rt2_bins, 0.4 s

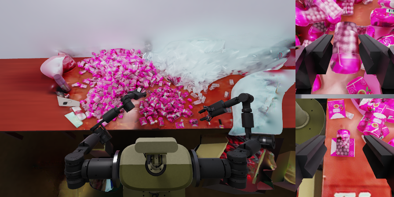R 427 -378 117, 0 60 -80, 100 0 0, 52. L 679 88 96, 63 -34 -70, -51 -86 -4, 35. Camera -116 18 1269, 53 2 -85, 0 -100 -2

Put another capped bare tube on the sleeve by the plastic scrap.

0 129 125 130 127 127 128 81 128 127 131 130 128 127 166
